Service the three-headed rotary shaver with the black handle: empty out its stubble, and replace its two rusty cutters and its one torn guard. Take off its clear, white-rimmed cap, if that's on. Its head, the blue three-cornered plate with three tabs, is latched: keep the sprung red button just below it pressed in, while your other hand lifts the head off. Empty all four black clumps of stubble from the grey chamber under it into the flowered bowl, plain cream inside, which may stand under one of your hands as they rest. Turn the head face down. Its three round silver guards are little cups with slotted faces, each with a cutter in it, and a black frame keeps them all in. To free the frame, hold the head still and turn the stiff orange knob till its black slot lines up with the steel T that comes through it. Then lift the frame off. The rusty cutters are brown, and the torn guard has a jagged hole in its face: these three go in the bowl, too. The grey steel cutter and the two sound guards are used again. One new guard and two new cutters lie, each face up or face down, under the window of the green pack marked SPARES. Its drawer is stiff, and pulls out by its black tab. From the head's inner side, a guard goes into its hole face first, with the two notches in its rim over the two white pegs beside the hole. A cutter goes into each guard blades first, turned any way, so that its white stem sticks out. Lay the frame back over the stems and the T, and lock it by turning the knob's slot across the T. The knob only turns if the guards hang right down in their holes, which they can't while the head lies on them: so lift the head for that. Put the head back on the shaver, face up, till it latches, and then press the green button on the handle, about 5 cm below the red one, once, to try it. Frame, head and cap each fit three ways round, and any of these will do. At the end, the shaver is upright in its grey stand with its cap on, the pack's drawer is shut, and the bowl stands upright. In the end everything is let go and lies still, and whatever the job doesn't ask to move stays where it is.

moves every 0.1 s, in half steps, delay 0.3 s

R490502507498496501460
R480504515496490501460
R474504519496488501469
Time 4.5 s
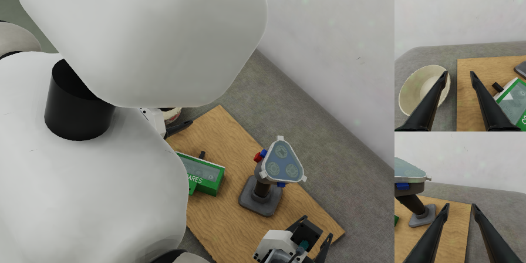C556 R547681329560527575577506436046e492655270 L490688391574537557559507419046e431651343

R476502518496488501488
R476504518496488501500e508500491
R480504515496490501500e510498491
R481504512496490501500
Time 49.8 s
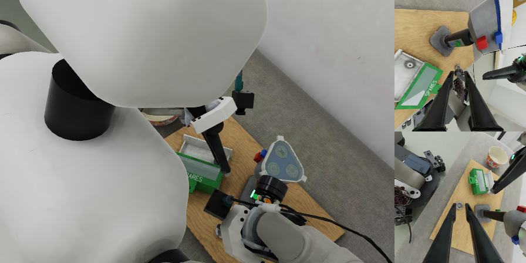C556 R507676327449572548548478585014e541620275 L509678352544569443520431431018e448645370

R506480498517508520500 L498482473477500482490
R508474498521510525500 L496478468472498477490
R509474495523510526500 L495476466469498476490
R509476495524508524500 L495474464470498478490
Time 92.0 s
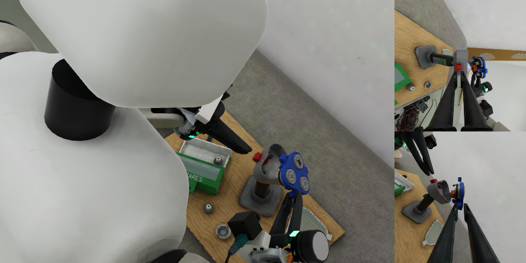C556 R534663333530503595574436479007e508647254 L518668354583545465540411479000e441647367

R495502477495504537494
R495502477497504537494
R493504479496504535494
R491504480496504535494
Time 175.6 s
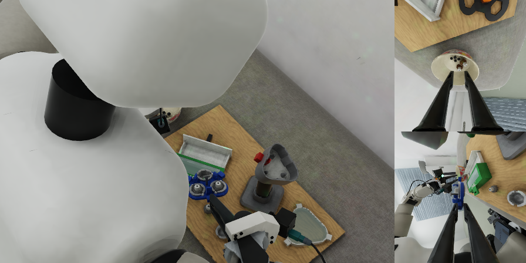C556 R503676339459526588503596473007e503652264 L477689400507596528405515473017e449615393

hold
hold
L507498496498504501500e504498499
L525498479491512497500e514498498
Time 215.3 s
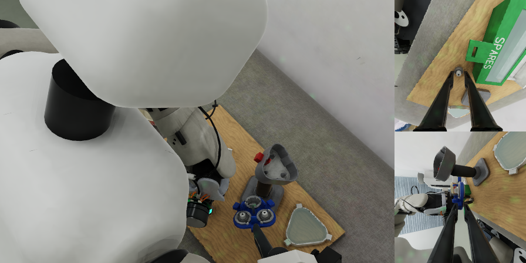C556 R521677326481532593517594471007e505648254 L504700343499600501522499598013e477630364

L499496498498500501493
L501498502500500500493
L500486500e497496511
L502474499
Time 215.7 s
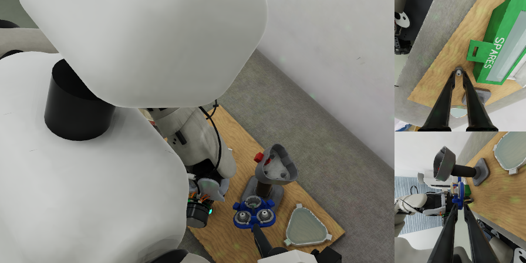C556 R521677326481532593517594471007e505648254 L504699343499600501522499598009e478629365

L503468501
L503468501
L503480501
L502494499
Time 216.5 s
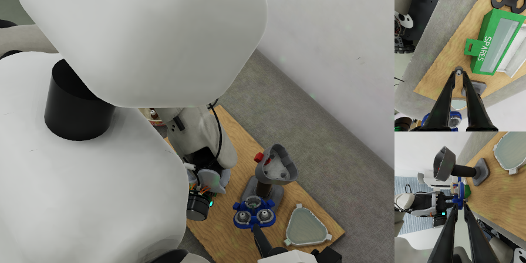C556 R521677326481532593517594471007e505648254 L504693343499600501522499597009e478625369

L504472513494490500493
L504472511493492498493
L504474511491492499493
L503476516491490499493
L504476518493490498493
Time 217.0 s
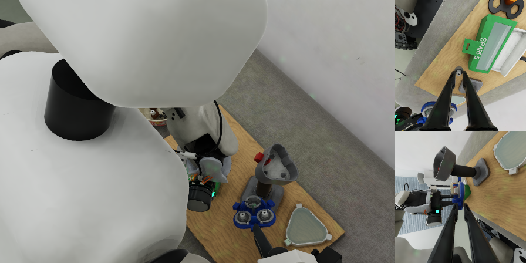C556 R521677326481532593517594471007e505648254 L505688345499600496517504598009e477623373

L502476518493490498493
L502476518493490498493
L502478518493490498493
L502478518493490498493
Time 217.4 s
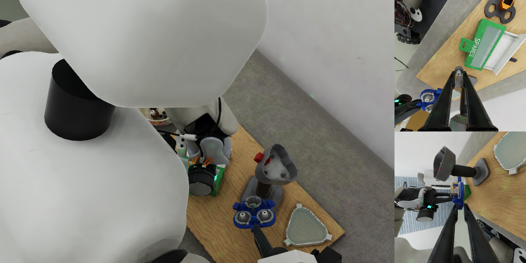C556 R521677326481532593517594471007e505648254 L505683348500600490510509599009e474620377

R490500507 L499480517493492498493
R482502516 L499480517493492498493
R477502520 L499482517493492498493
R478500522 L499482517495492497493
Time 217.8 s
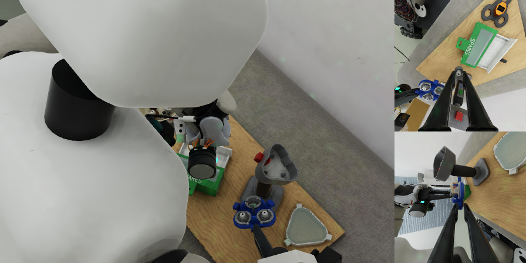C556 R521677326481532593517594471007e505648254 L505679352503599486503514599009e471618382

R478500522501500502494 L499482515495492497493e490480514
R477500520 L499482517495492497493e490480514
R477502520501498502494 L500482519495492497493
R484500516 L499488511496494499493
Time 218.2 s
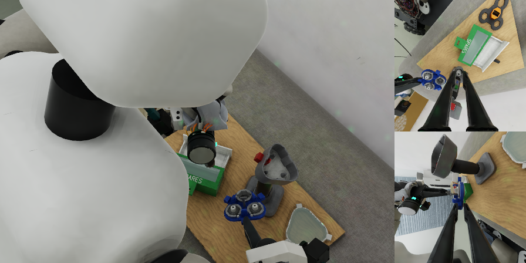C556 R516677330481532593516594471007e503650256 L505675356505598481498519598009e468616385

R488498514 L497486511496494499493
R486496517 L497480516495492497493
R485496519 L496478520494490495493
R487496519 L495478518492490496493
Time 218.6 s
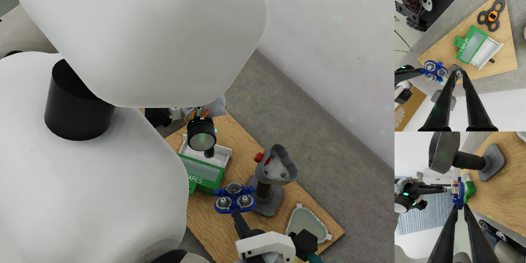C556 R513677333480532593516594471007e501651258 L504672359507597478493522597009e465613387

R487496519 L496478520492490496493
R485494519 L496478520492490496493
R489496512 L497486511497494499493
R490494514 L499494504500496500493
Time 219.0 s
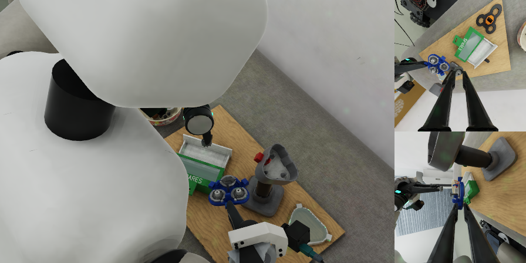C556 R510677337480532593516594471007e500652260 L503667363511596474486528595009e461611390

R488492521
R485488526 L501496504497498499493
R485490526503502501494 L501496504
R484490524 L499498504497498499493
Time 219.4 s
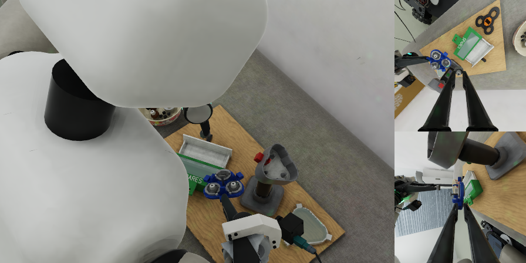C556 R508676340480532592516594471007e499653262 L503666365513595473483529594009e458610391

R490494514
R492494513 Le503490501
R490492516 Le504490501
R491492518
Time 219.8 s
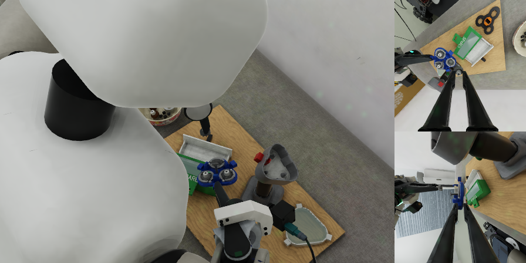C556 R505674344480531593515595471007e498654265 L503665366514595472482530594009e458609392

R492492515
R492494513
R492494513
R493494513
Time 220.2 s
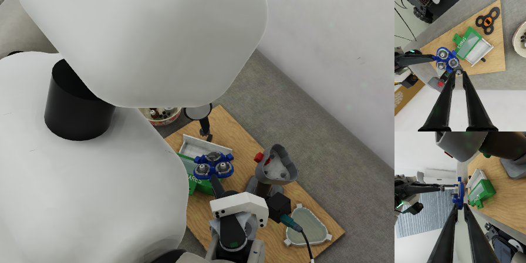C556 R504673347480531593515595471007e498654267 L502665366514595472481531593009e458608392

R493494511
R494496508
R494496508501500497494
R495496506
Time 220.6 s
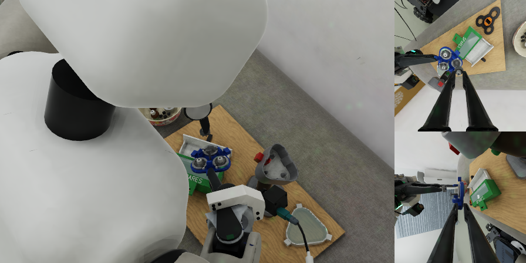C556 R503672350480531593515595471007e497654269 L503665366514595471482531593009e458608392

R497498503 L502502499
L501506497
L499508498
L497508499
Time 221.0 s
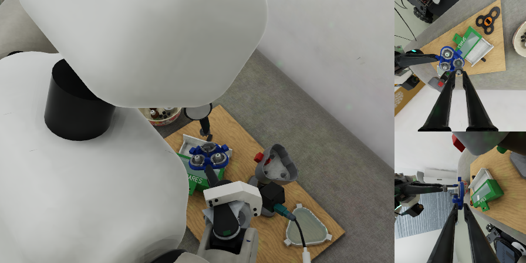C556 R502672351481531593516595471007e497655270 L503665366514595472482531593009e458608392

L499506498
L499506498
L499508498
L499508498
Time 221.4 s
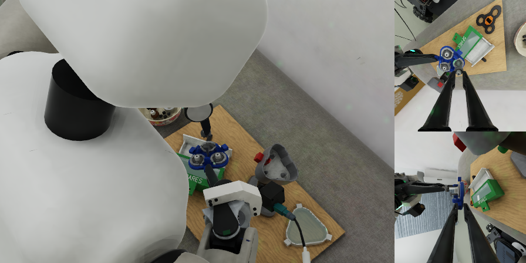C556 R502672351481531593516595472007e497655270 L503666365514595472482531593009e459609391

L499506498
L499506498
L499508498
L499508498500498500493
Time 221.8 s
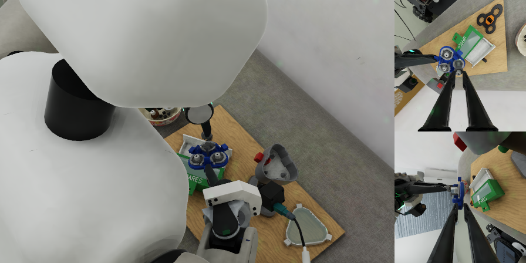C556 R502672351481531593516595472007e497655270 L503667365514595472482531593009e459610391

L497508499
L497506499
L499504498
hold
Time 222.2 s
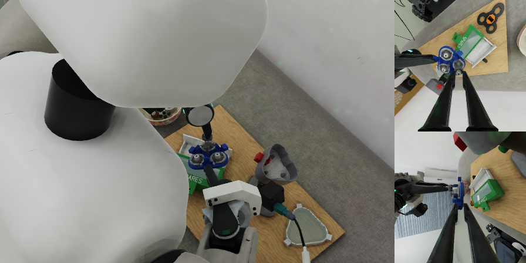C556 R502672351481531593516595472007e497655270 L503668365515595472481531593009e459610391

hold
hold
L497504499498500501493
L499504498
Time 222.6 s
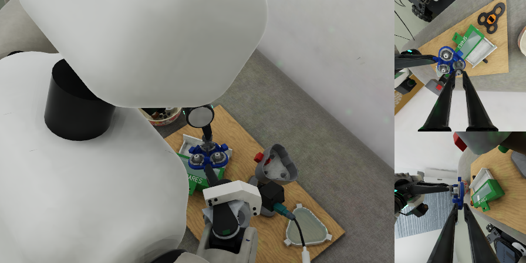C556 R502672351481531593516595472007e497655270 L503669365514595472481531593009e459611391

L499504498497500497493
L501504497
L499504498496500499493
L501504497
L499504498497500499493
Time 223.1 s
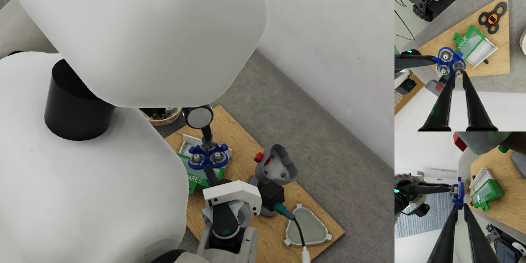C556 R502672351481531593516595472007e497655270 L503670364515594470481532593009e459611391

L501504497
L501504497
L501504497
L501504497
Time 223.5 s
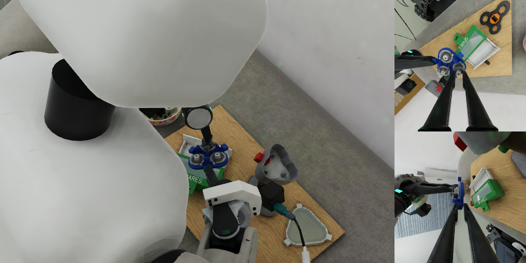C556 R502672351481531593516595472007e497655270 L503671364516594469482534592009e459612391

L499506498
L499504498
L499504498
L500504500
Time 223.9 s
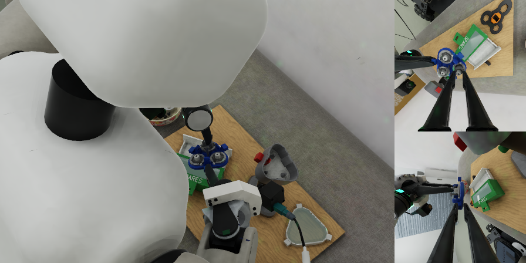C556 R502672351481531593516595472007e497655270 L504671364516593468482534592009e459612390

L499506498
L501506497
L499506498
hold
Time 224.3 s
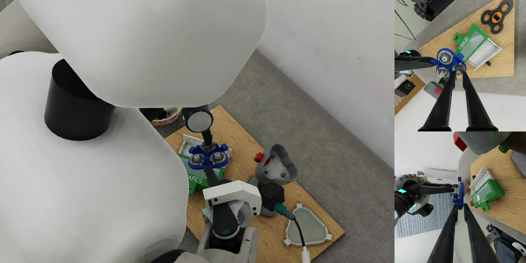C556 R502672351481531593516595472007e497655270 L504672363516593468482534592009e460613390

hold
hold
hold
hold
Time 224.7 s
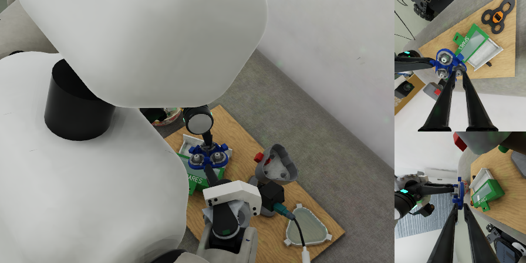C556 R502672351481531593516595472007e497655270 L504673363516593468482535592009e460614390

L500502500
L501504497
L501504497
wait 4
L501502502
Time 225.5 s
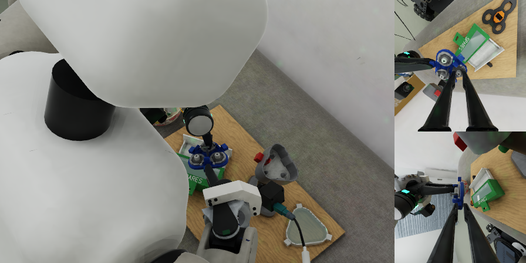C556 R502672351481531593516595472007e497655270 L504674363516593468482535592009e460614390

L501504502
L500504500
hold
hold
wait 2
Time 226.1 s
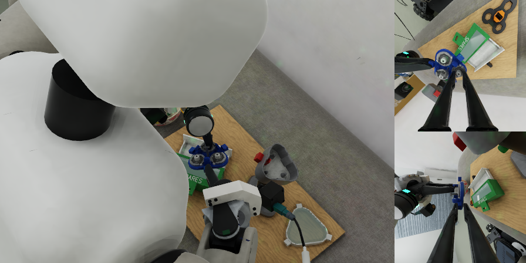C556 R502672351481531593516595471007e497655270 L504674363516593468482535592009e460614389

L498502501500500500514
L498500501500500500506
hold
hold
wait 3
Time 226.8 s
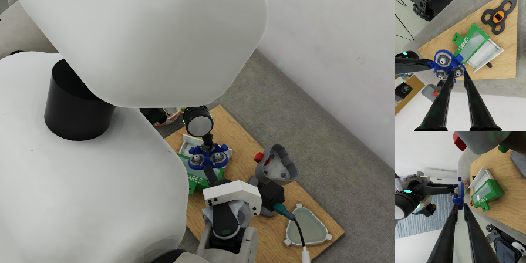C556 R502672351481531593516595472007e497655270 L504674363516593468482534592015e460614390

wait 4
L499484504
L495466510
L499476509
L501492504
hold
hold
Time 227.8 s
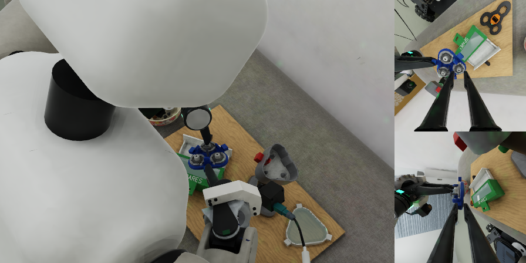C556 R502672351481531593516595472008e497655270 L503671364516593468482535592014e459612391

L487502506503498501500e493496504
L454506521508494506500e473484513
L416510533514488512500e452472520
L395508531515484514500e441466519
L401502519511484513500e442470514
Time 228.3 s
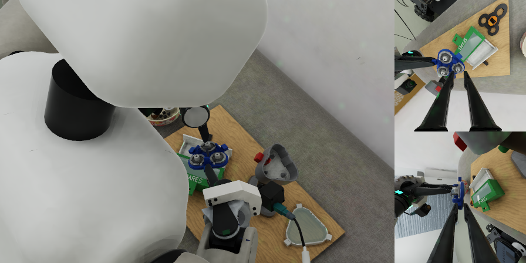C556 R502672351481531593516595472008e497655270 L501670365516594470480533592014e457610392

L433498509505488509500e458482507
L473498502503494503500e482492502
L496500501
hold
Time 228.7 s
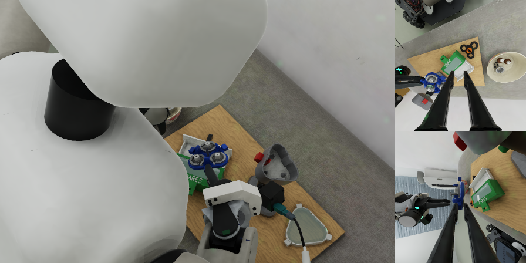C556 R502672351481531593516595472008e497655270 L482672370509597479468522592014e447605395

hold
hold
L501516502501498502500e510506499
L497552505507494508500e534524494
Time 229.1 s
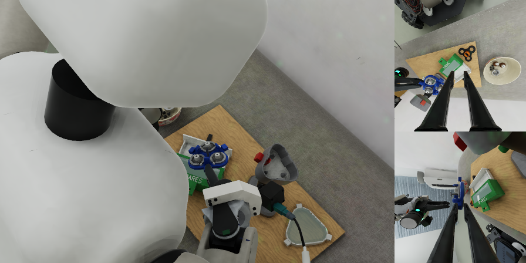C556 R502672351481531593516595472008e497655270 L480671370509598481467521592014e446605395

L492588507516492516500e556546484
L489604504522494516500e565560473
L489594499523498512500e557560467
L491562497515500508500e536542474
L494526495506500505500e515518487
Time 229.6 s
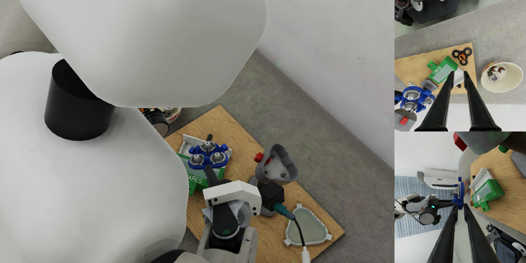C556 R502672351481531593516595472008e497655270 L480684372504599489461511591014e452610393

L497506499
L497502499
hold
hold
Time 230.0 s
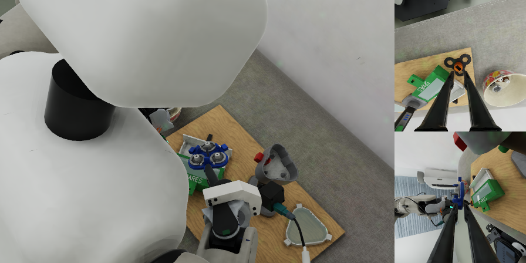C556 R502672351481531593516595472008e497655270 L479695372499600498460501592014e460618389

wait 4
L498500501500500500513
L498500501500500500513
L500500500500500500507
hold
hold
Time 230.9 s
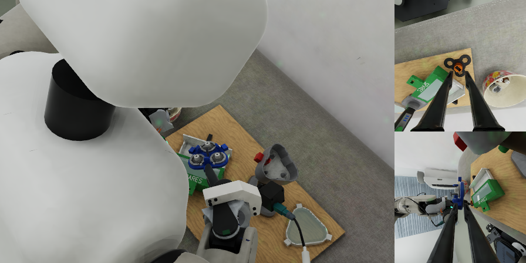C556 R502672351481531593516595472008e497655270 L479695372499600499460501592026e460618389

hold
L502510499
L504518499
L503518497501502502500
L503516497
L502516499
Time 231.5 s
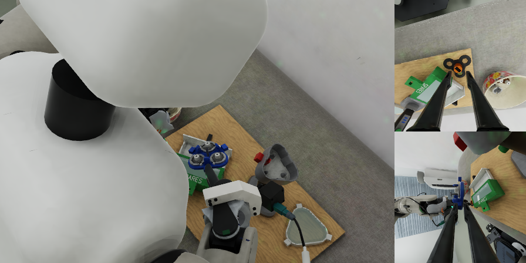C556 R502672351481531593516595472008e497655270 L479697372499600499460501592027e460619388

L500516500
L500510500
L499504498500500500474e490508501
L500500500500500500474e490506503
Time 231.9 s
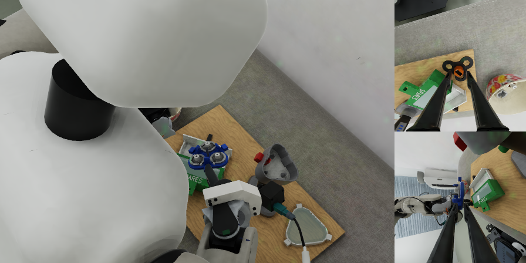C556 R502672351481531593516595472008e497655270 L479700372498600499460500592027e461621386

L498500501498498501484
L500500500498500501484
L500500500500500500484
L500486500
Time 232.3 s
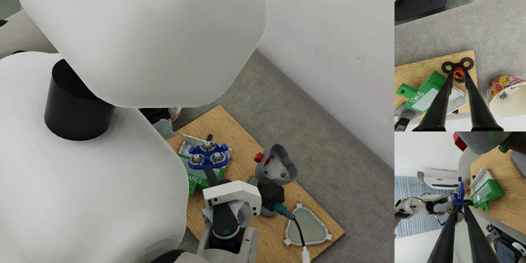C556 R502672351481531593516595472007e497655270 L479701372498600499460500592017e460623386

L500474500
L503468503
L503468503
L503480501
